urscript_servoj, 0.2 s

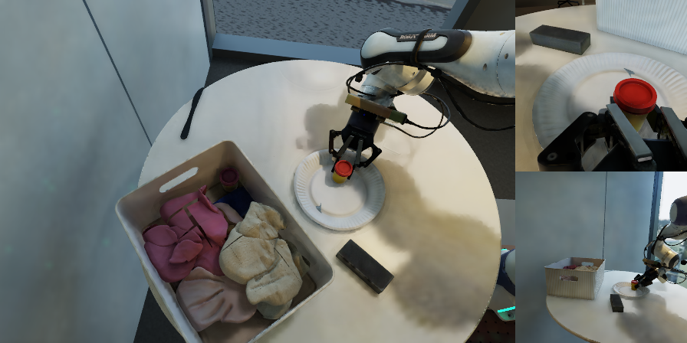R joints -25 17 -26 -120 57 88 34, 450 -198 33, 33 83 -45, 93 -37 -1, 38. Camera 629 255 865, 4 -46 -88, -100 -8 0
servoj([-0.4366, 0.3053, -0.4500, -2.0875, 0.9963, 1.5307, 0.6003])
rq_move(144)

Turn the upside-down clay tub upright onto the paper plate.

servoj([-0.4408, 0.3136, -0.4456, -2.0747, 0.9987, 1.5236, 0.5969])
rq_move(255)
